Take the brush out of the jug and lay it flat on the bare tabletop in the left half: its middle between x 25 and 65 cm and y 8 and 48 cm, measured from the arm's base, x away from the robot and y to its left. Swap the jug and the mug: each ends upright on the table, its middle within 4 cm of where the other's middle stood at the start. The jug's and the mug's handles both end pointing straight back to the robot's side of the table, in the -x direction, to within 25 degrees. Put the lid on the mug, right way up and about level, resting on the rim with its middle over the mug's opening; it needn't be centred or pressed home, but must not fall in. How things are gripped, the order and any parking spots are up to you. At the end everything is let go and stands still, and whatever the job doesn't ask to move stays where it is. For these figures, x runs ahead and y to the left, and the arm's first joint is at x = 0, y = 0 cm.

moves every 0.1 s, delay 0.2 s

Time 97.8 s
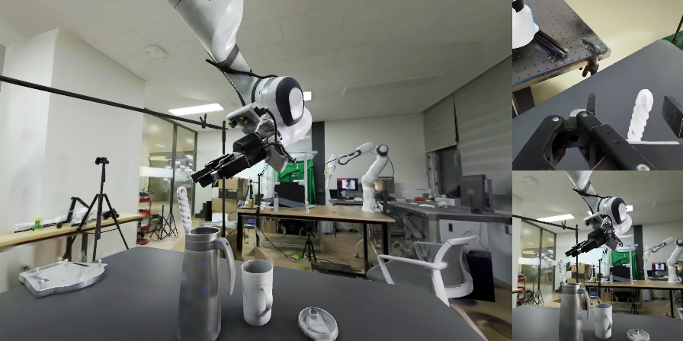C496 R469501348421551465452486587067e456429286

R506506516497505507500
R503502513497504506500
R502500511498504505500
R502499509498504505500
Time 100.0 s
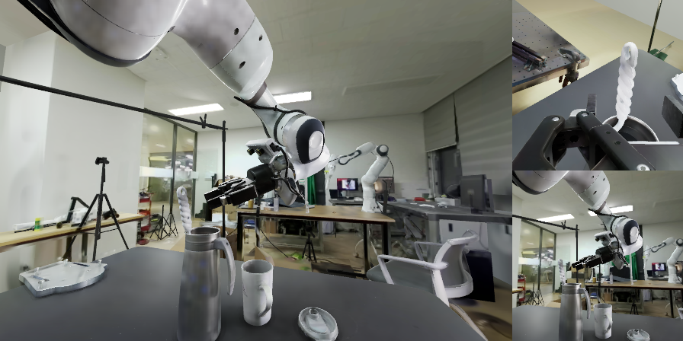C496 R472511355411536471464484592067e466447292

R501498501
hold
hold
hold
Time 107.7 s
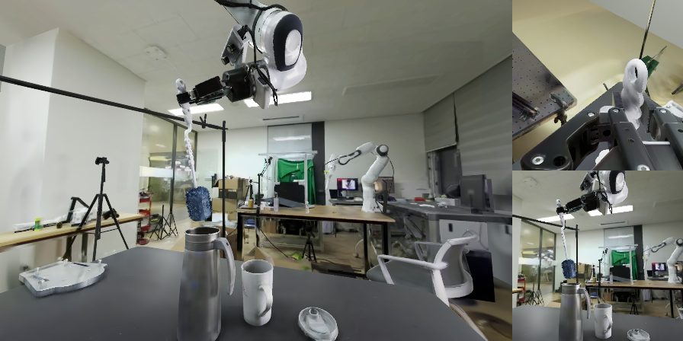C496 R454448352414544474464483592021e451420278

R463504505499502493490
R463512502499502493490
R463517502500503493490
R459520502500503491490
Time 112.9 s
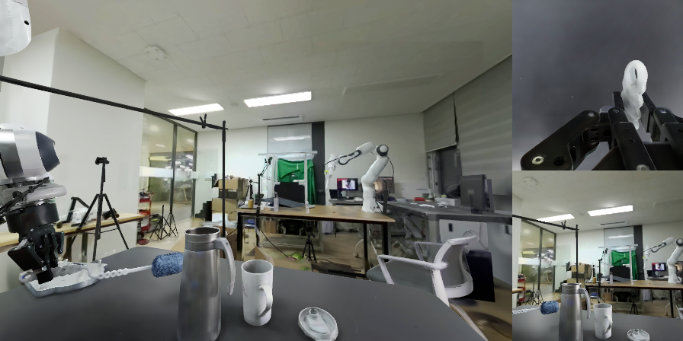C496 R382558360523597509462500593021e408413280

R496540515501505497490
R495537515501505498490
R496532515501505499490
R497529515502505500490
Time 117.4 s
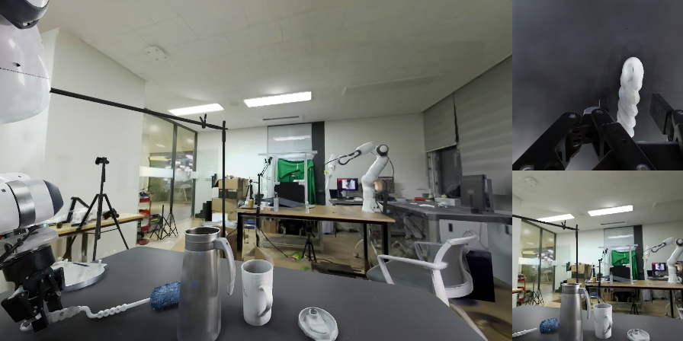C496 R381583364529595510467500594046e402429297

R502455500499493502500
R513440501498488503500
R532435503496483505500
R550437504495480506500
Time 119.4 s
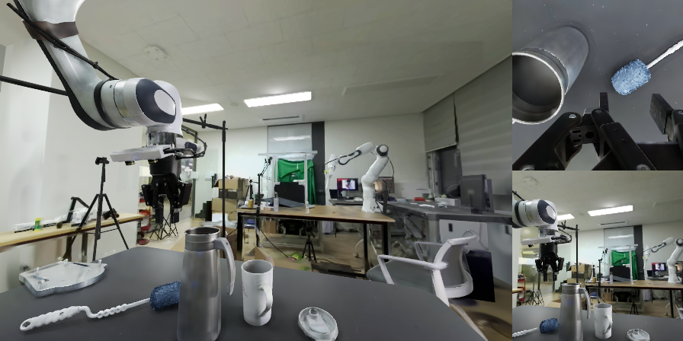C496 R447525368505600503404504527046e424404262

R520489488499489503500
R517497490500491503500
R514501491500492502500
R512503492500494502500
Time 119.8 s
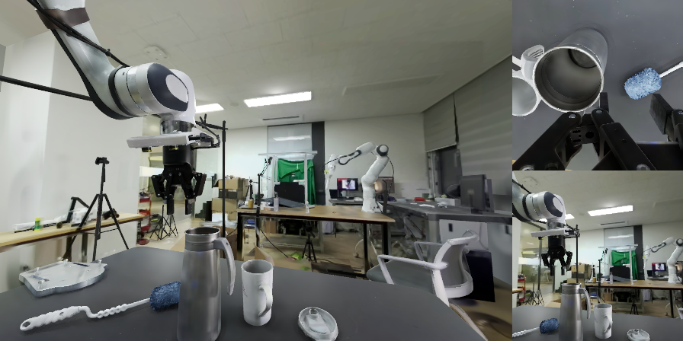C496 R455520364504600501401504515046e424404259

R509505492500495502500
R509506493500495502500
R509507494500495502500
R510507494500495502500
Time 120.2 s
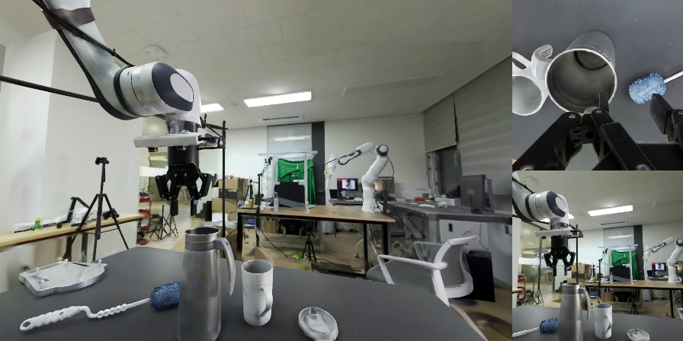C496 R458521363504600500401504510046e425404259

R510506495500496502500
R508504496501496502500
R506502498501497501500
R504501499501497501500
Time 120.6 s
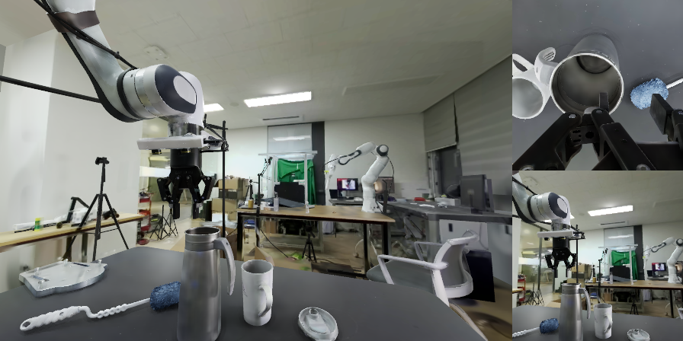C496 R460522361503600499400503508046e426404259

R503500499
R503500499
R503500499
R503500499
R503500499
R503500499
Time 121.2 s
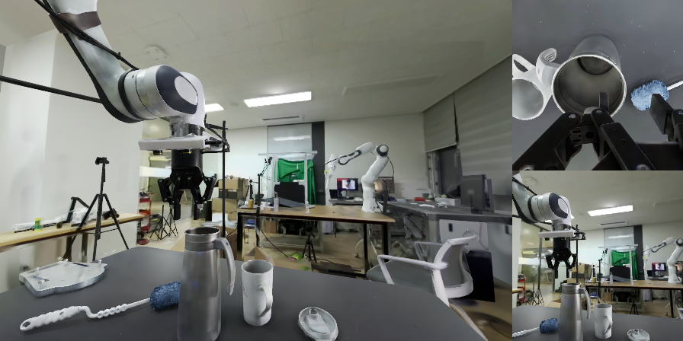C496 R460523361503600498400503507046e426404260

hold
hold
R497500501
R497500501
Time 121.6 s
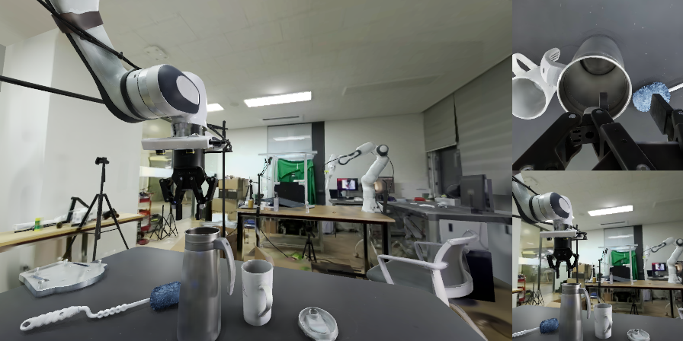C496 R462523361503600498400503505046e426404259

R498500501
hold
hold
hold
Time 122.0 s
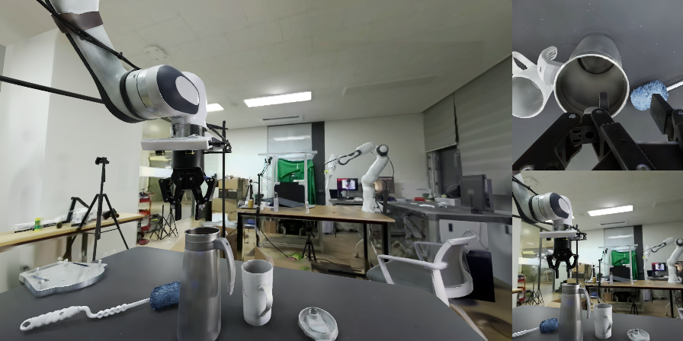C496 R461523361502600499400502505046e427404259

R500509499
R500517499
R500520499
R500521499
R501520501
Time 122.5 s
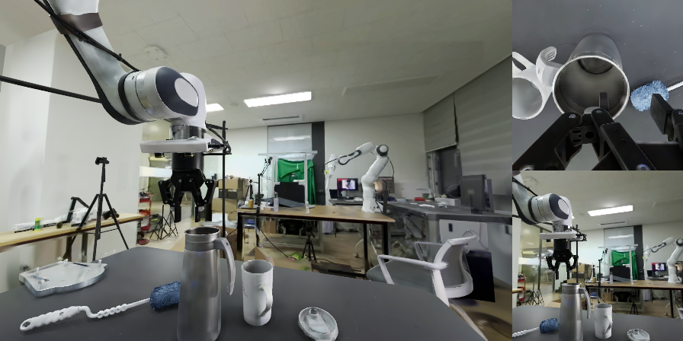C496 R461525361502600500400502505046e427404260

R502517501
R503515501
R504513501
R504513501
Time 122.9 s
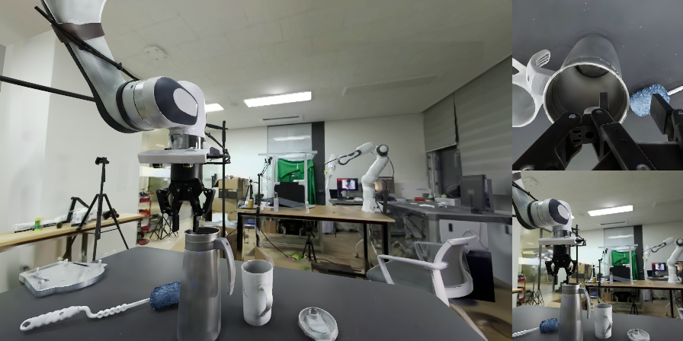C496 R460530360501600500400501505046e428405262

R504512501
R504512501
R505509501
R505506501
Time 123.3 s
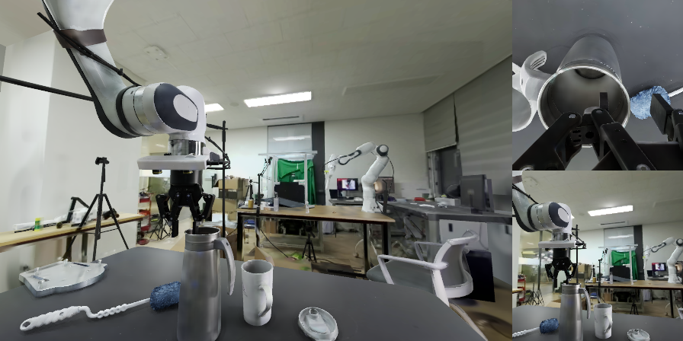C496 R460533360500600500400500504046e429405263

R505504501
R505503501
R504502501
R503502501
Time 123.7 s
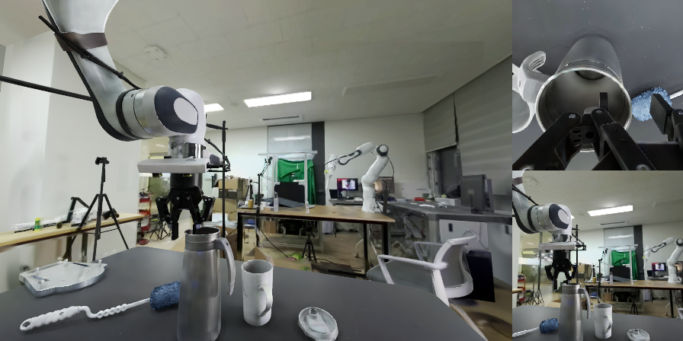C496 R460534360501600500400501504046e430406264

R502501502
R502500502
R502500502
R502500502
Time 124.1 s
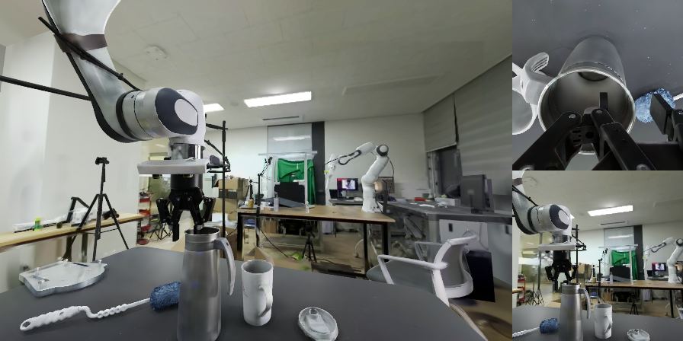C496 R461535360502600500400502504046e430406264

R501500502
R501500502
R500499502
R500499502
R499499502
R499499502
R499499502500501500460
R499499502500501500460
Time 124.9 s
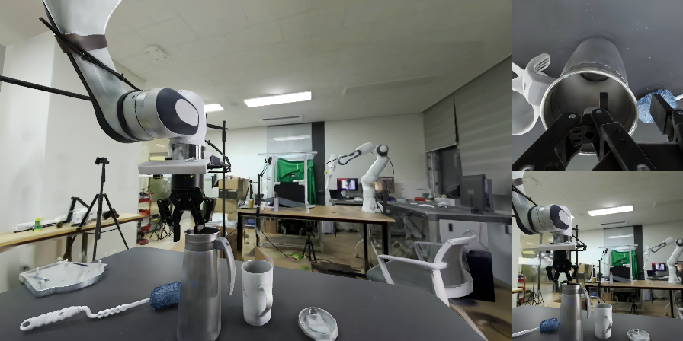C496 R461535360502600500400502505046e430406264

R499499502500500500460
R499499502500500500468
R499499502500500500477
R499499502500500500487
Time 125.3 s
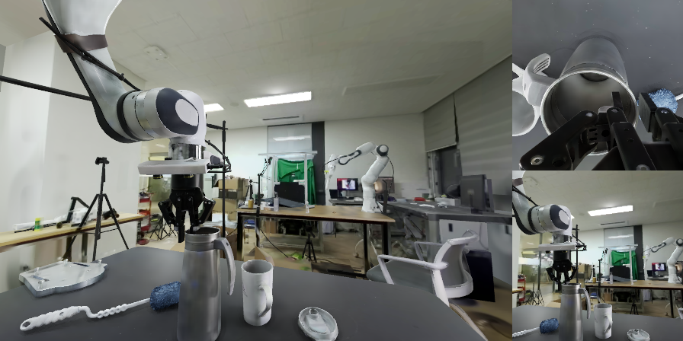C496 R461535360502600500400502505018e430406264

R499499502500500500493
R499499502500500500493
R499499502500500500493
R499499502
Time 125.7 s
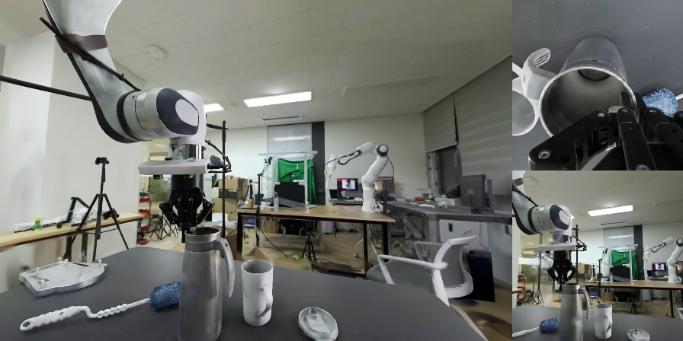C496 R461535360502600500400502505007e430406264

R499499502
R499499502
R499499502
R500487501500502500493
R501475501500504500493
R511466490500511500493
R521460478500518500493
R528465467500523501493
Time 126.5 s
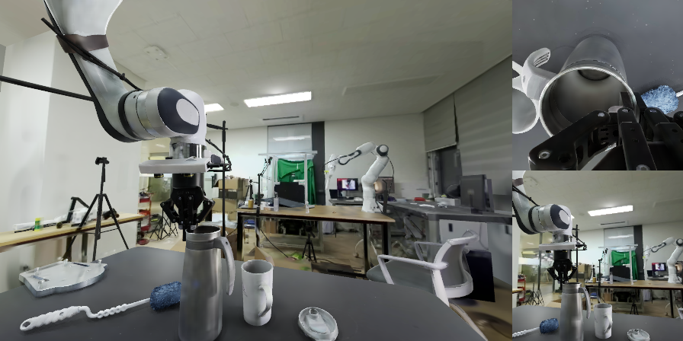C496 R462534361503600500400503508007e430406264

R532472460500525501493
R523481465500519501493
R522488462500520501493
R521491461500522501493
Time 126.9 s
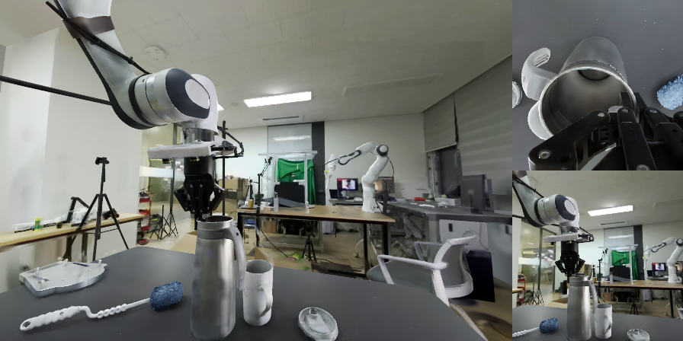C496 R471527356503600500404503528007e429404260

R515491467500518501493
R519490465500519501493
R522489464501520501493
R517489468501517501493
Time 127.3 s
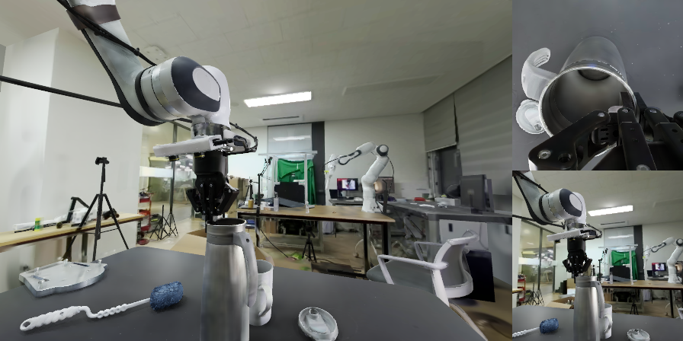C496 R479527348503600498411503546007e429403256

R520492465501518501493
R519494466501518501493
R517496468501517501493
R514501473501515501493
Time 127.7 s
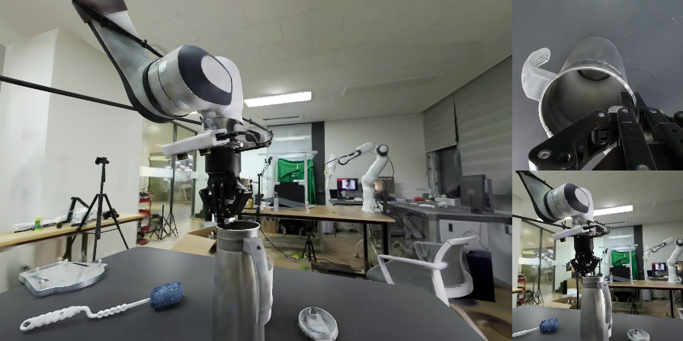C496 R487526341503600498421504561007e429403254

R509504478502512501493
R506506483502510500493
R502505488502507500493
R501506492502505501493
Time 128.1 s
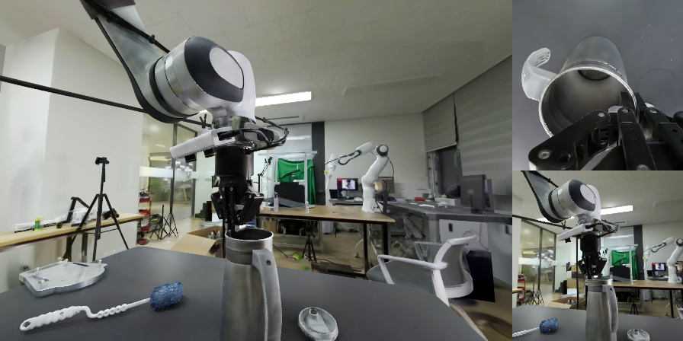C496 R493528334502600497430504572007e430403253

R500506494502504501493
R500507495502503501493
R500507495
R500507496
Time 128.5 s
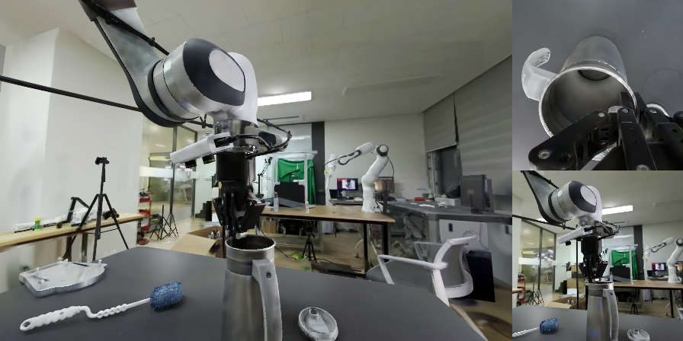C496 R494531332502600497434504575007e431403254

R500507496
R499505496
R499503496
R499500496
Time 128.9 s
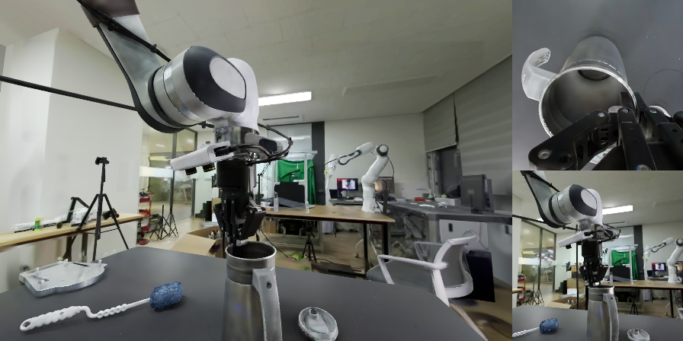C496 R494534332502600497434503575007e432404255

R499498496
R499497496
R499497495
R499497496
R498497496
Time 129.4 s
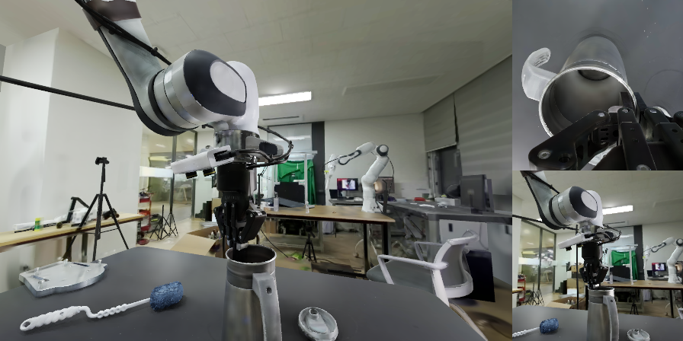C496 R494535332501600497435503576007e433404255

R497497497
R496497497
R496497497
R496497497
R496497497
R496497497
R496497498
R497497498
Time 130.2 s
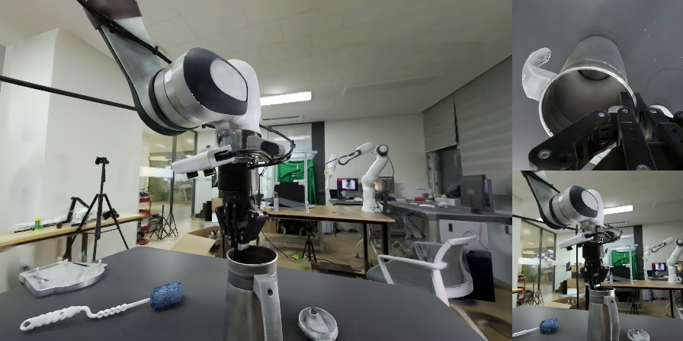C496 R494535332501600498436502576007e433404255

R499497499
R500497500
R501497501
R501498501
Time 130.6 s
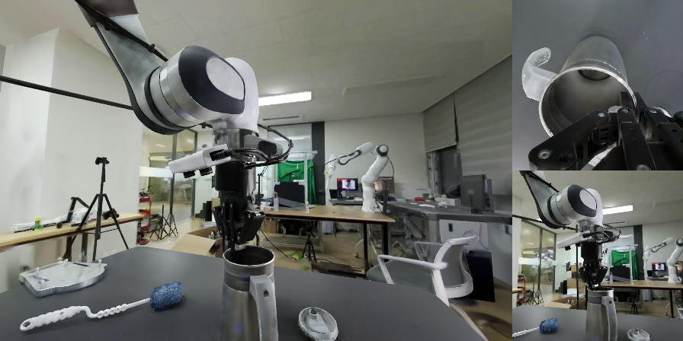C496 R493535331501600498436502577007e432403254

R501498501
R501498501
R501498501
R501498501500499500530
R501498501500499500530
R501499501500499500528
R501501500499499500519
